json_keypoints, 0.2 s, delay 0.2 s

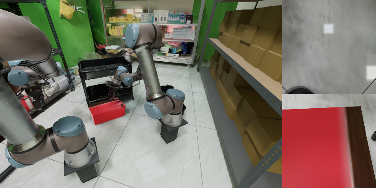R 489 26 186, 8 45 -89, 100 -1 9, 42. L 360 476 321, 0 -1 -100, -100 0 0, 87. Camera -499 191 835, 76 -38 -53, -44 -90 0
{"right": {"points": [479.0, -28.0, 292.3, 458.1, 26.4, 183.0, 519.8, 26.0, 188.5]}, "left": {"points": [359.8, 477.1, 440.7, 306.3, 476.4, 320.8, 413.2, 476.3, 320.7]}}

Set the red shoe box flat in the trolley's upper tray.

{"right": {"points": [479.1, -30.4, 293.4, 458.5, 24.3, 184.2, 519.9, 25.0, 190.4]}, "left": {"points": [359.9, 477.1, 440.9, 306.0, 476.5, 321.0, 413.5, 476.4, 320.8]}}
